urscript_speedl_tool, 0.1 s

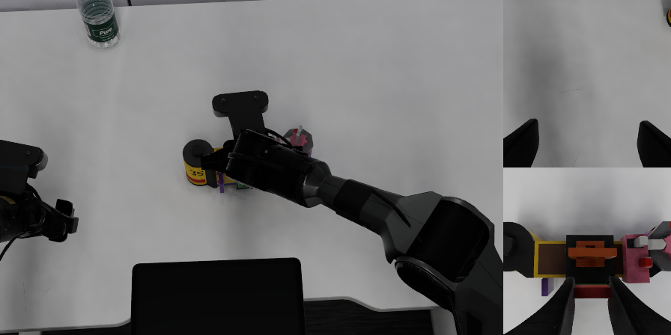R -3 1015 527, -4 87 49, 99 -1 11, 23. L -291 970 417, 11 88 46, 98 -1 -22, 68. Camera 1144, 0 89 45, 100 0 0

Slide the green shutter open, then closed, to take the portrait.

speedl(in_tool([-0.025, 0.002, 0.039, 0.00, 0.00, 0.00]), a=5) # right
rq_move(225) # right
speedl(in_tool([0.000, 0.000, 0.000, 0.00, 0.00, 0.00]), a=5) # left
rq_move(80) # left
